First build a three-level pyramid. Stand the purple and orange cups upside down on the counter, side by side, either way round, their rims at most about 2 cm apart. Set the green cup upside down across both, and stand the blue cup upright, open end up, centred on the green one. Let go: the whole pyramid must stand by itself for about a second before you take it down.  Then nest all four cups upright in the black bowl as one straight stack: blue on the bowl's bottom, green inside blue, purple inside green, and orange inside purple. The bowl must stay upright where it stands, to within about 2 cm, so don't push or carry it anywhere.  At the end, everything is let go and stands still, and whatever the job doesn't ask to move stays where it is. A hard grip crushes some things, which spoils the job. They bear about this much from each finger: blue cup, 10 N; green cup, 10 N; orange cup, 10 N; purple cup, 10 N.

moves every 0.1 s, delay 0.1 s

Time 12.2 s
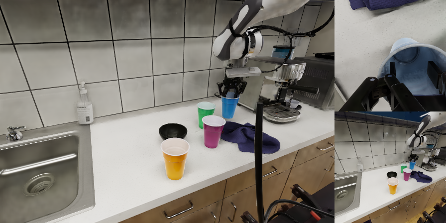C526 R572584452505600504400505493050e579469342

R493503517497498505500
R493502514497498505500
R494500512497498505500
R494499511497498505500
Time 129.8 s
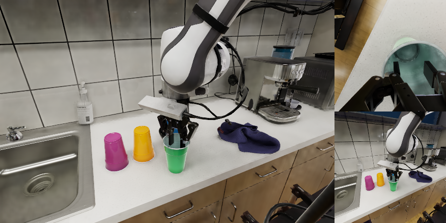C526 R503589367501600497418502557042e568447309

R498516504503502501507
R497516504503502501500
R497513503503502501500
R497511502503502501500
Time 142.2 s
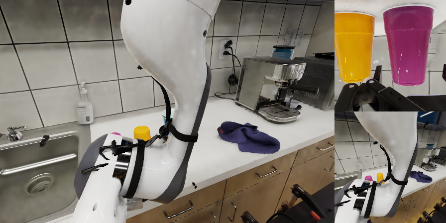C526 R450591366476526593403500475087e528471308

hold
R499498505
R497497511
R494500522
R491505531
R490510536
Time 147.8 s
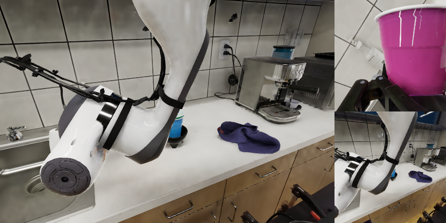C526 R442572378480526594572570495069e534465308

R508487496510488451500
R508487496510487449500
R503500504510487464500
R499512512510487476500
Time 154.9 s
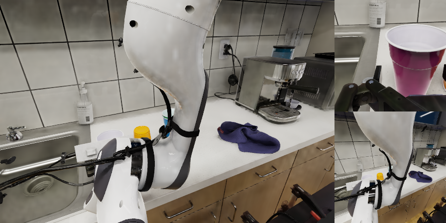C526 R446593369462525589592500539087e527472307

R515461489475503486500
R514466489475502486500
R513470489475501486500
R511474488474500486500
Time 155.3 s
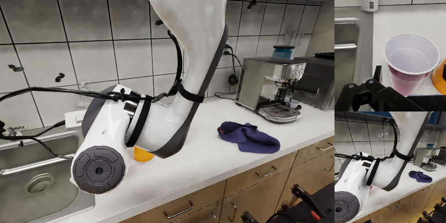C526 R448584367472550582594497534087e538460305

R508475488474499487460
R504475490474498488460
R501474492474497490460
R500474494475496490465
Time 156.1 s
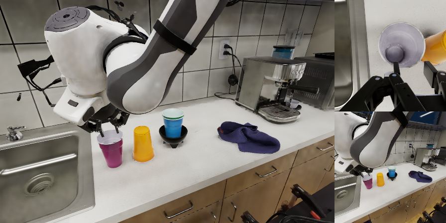C526 R450573365491589545594493534040e551453307

R490496516475495493500
R487506518475495494500
R486510514480496495500
R485512512483496497500
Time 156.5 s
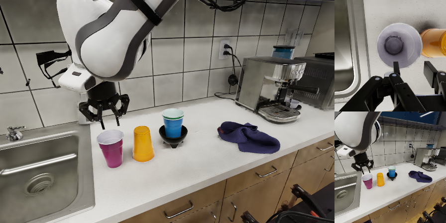C526 R450570370497597523593494537040e551456314

R485511509486497498500
R486508507488497499500
R488505506490497500500
R490503506491497500500
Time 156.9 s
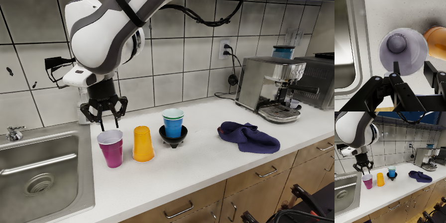C526 R448574373500599511592496538040e548462321

R492502506491497500500
R492502506491497499500
R493501505492497500500
R493499503494497500500
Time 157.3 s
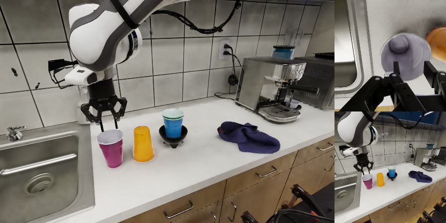C526 R446576375501600504592498539040e547466325

R495498501496498501500
R496496499497498501500
R497495498497498501500
R498495498497498500500
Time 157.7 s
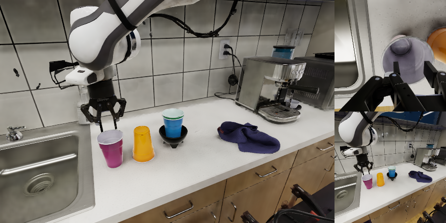C526 R445577376501600502592499539040e546468327

R499496499498498500500
R500498500
hold
hold
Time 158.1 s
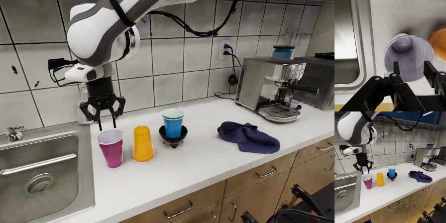C526 R445576375500600500591500541040e546468327

hold
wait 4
R501513500
R503527499
R503540499
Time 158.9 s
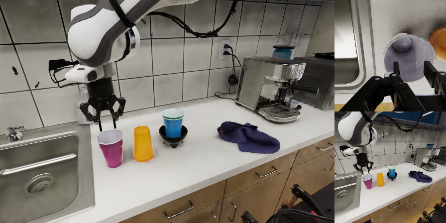C526 R445577375501600499591500541040e546469328

R502548501
R500540503
R499530505503501502500
R499520505504501502510
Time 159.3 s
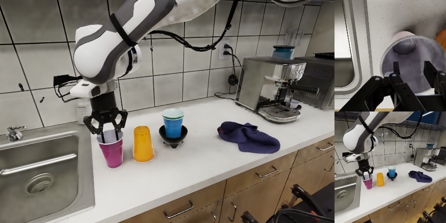C526 R446588373502600496591500542040e544473331

R499515506505501502510
R499514506505501501507
R499516505505502501500
R499513505505502501500
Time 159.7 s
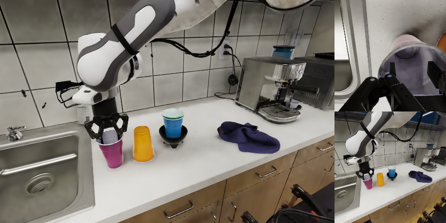C526 R446592374501600496591500543050e544475332

R499512505504502501500
R499511504504502501500
R499511504504502501500e496500496
R499489504506503502500
R500467503507504503500
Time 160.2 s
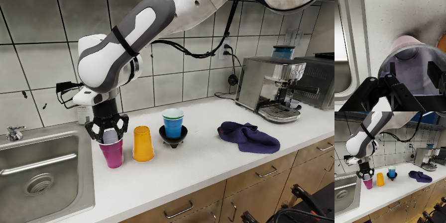C526 R446593374501600496591500542050e544475332

R504446500510507502500
R510428497513510502500
R520420494513512500500
R530420492512514498500
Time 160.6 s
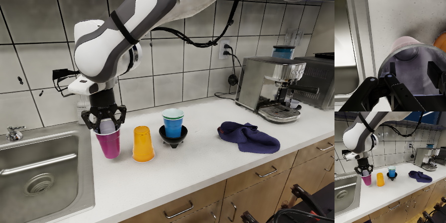C526 R444581376498600503593501537050e546470328

R544428498509515497500
R554436504506516496500
R559451512504515498500
R560464516502513500500
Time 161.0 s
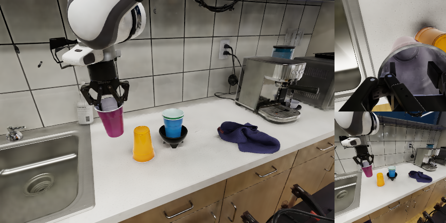C526 R451561377500599512597497525050e552458319

R557474516500512502500
R554481516499510503500
R551484518499508505500
R547485519500507507500
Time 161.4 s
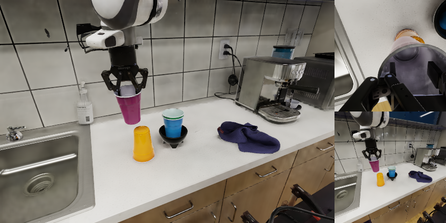C526 R465554384500599510599499513050e560452314

R547488521501505506500
R547490521502502504500
R545492520502500502500
R544494520
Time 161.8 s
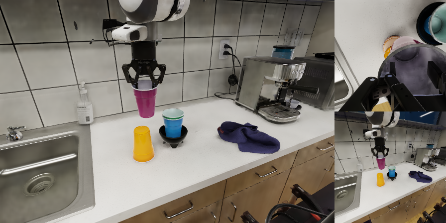C526 R478551392496600509600503507050e566449312

R543495521
R541496520503499501500
R531496513503500501500
R526498509503500501500
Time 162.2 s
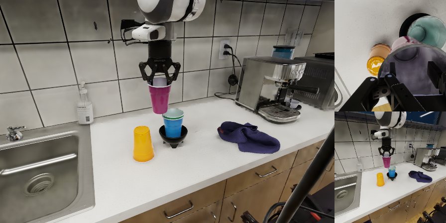C526 R489552400496600509600503507050e569448311

R522498506
R520499505502499502500
R519499505
R518498505
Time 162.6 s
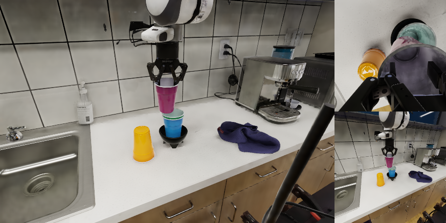C526 R495553403496600509600503506050e570448311

R516497503
R513497502
R512497501
R512497502
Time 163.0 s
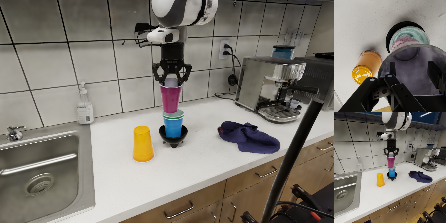C526 R498554406496600509600503506050e571448312

R512497501
R509496500
R507495499
R505495498
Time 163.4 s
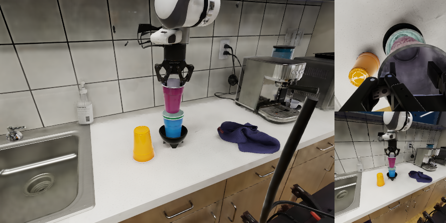C526 R500555407496600509600503506050e571448312

R504494497
R504494497
R504495497
R505495497
R505496497
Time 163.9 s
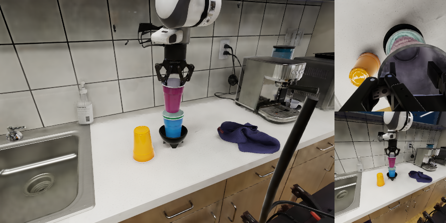C526 R500554407495599510600504507050e572447311

R503497498
hold
hold
R499502501
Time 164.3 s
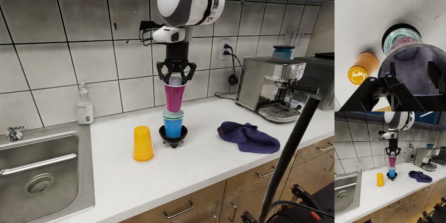C526 R502553406495599511600504507050e572446309

R499502501
R498502501
R498501502
R498501502
R498501502
R498501502
R498501502
R498509502
R497518502499500500500
R497525502498500500500
R498530502497500500500
R498528503496500499500
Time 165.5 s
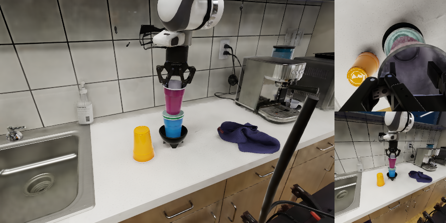C526 R501557406494599509600505507050e572447311

R498525505495499498500
R497518508493499496500
R496514510491499495500
R497516509491499494500
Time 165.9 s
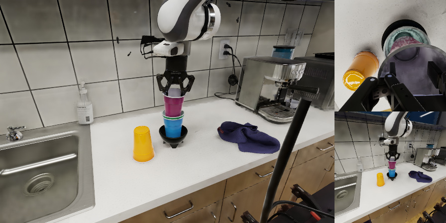C526 R501564406494600504600505507050e571450317

R498520507493499494500
R499528505495499495500
R500534502497499495500
R500532501498499496500
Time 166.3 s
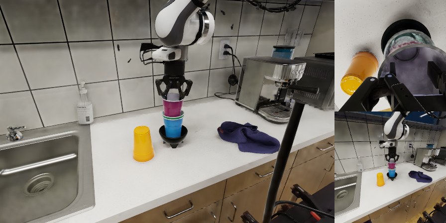C526 R500570407496600497600504507050e569454323

R500528502500499496500e498514518
R499524504501500497500e499512516
R498522505
R497518504
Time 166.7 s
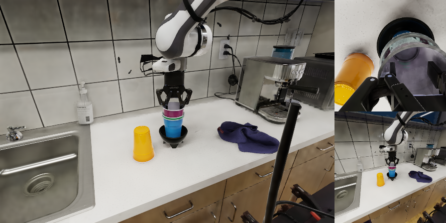C526 R501579407498600495600502509050e569457328

R498515504
R498513504
R498512504
R498509504
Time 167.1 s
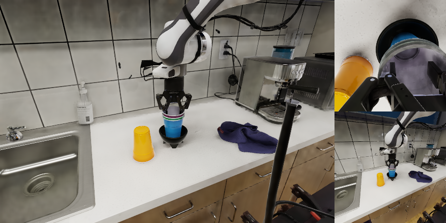C526 R501584407498600495600502509050e568459330

R498507503
R499507503
R499507503
R498506502501501499490
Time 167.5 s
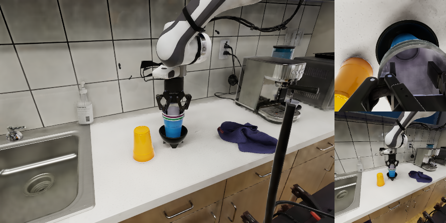C526 R500584407499600496600502508050e568460330

R499506501500501499490
R499505500500501500493
R500502500
R500502498
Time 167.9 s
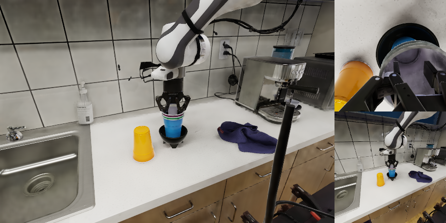C526 R500585408499600497600501507040e568461331

R501502498
R500502497
R500502497
R500502497
R500502497
R500487498
R500472498
R500458495500500499500
R501446492501500499500
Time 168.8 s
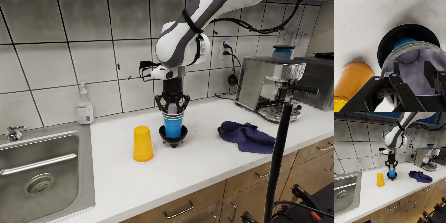C526 R499584409498600498600502507040e568460331

R496448478508501497500
R491456464515502495500
R493468460515502494500
R492477456519502494500
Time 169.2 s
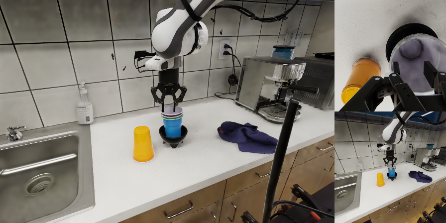C526 R495575406500600505600500506040e568456326

R493481457523503494500
R494483461527503495500
R495483462529504495500
R495482464529504497500
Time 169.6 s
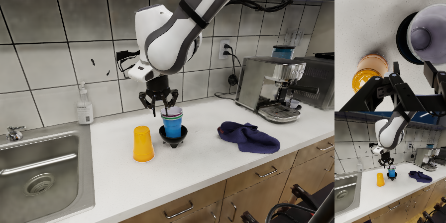C526 R488574395505596526600493504040e564451316

R495482468530504498500
R495483472530503499540
R494484475530503500540
R496485478530503500540
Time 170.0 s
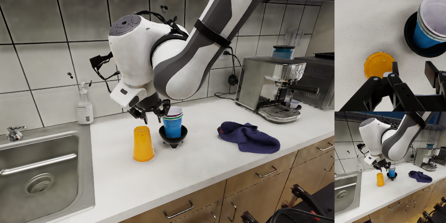C526 R482575385508585551600491501048e560449309

R495486481531504500535
R493490484532503501527
R490495486531503501518
R488503489531502502509
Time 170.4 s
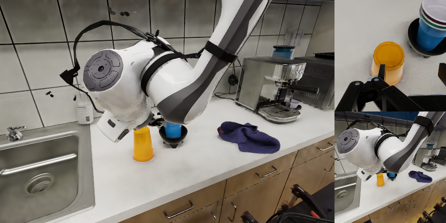C526 R478577377507568573600492498082e554451306

R487508491531501503500
R487513497530500503500
R487514502528500504500
R488511508524500503500
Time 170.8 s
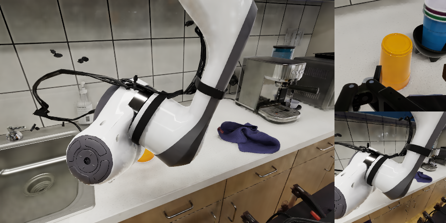C526 R475583371505546589600495497087e543458307

R491507514520500503500
R494501517517501503500
R496495518515501502500
R497491517513501502500
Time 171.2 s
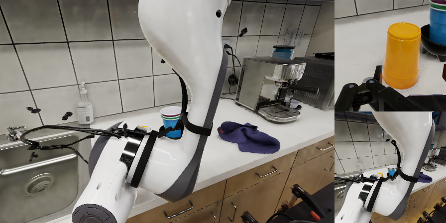C526 R472592371502532595600498499087e532468310

R497489515512501502500
R497487514512501502500
R497487513512500501500
R497487512512500501500
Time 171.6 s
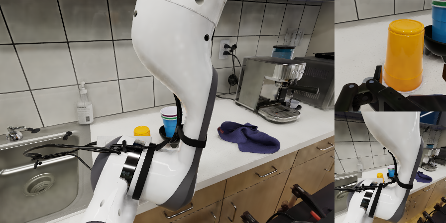C526 R472595373501525597600499499087e528473311

R498486511510500501500
R498483510509501501500
R499480509507501501500
R499477509507501501500
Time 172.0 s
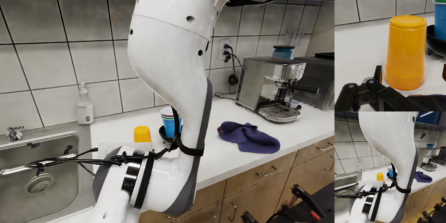C526 R472598374500522598600499500087e526476312

R499476508507501501500
R499476508507501501500
R499480506505501501500
R500485503503501500500
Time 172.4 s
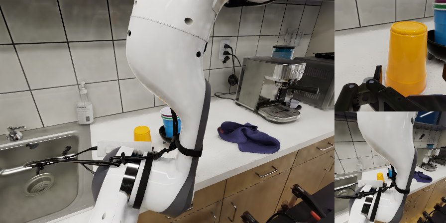C526 R471595376500518598600500500087e525476311

R502489501
R503493500
R504497499
R505500498
